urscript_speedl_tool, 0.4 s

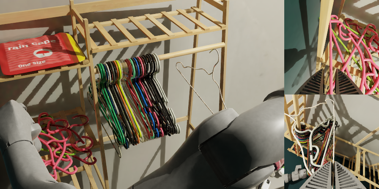R 276 738 972, -95 11 29, 22 91 36, 5. L -377 773 822, -27 82 51, 74 -16 65, 26. Camera 824, 0 54 84, 100 0 0

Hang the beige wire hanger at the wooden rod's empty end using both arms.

speedl(in_tool([0.177, 0.063, 0.016, -0.16, 0.13, -0.11]), a=5) # right
rq_move(255) # right
speedl(in_tool([0.000, 0.000, 0.000, 0.00, 0.00, 0.00]), a=5) # left
rq_move(196) # left
